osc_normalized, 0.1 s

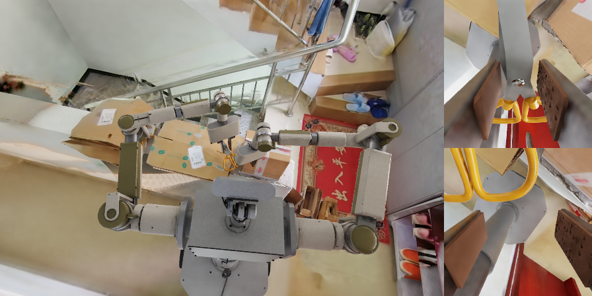R 326 -46 309, -7 10 -99, 49 -86 -12, 59. L 412 55 306, -26 -14 -95, 47 -88 0, 29. Camera -161 49 1360, 48 2 -88, 9 -100 2

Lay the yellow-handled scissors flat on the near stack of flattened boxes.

[0.021, -0.064, 0.070, -0.017, 0.015, -0.105, -0.39, 0.000, 0.000, 0.000, 0.000, 0.000, 0.000, 0.45]
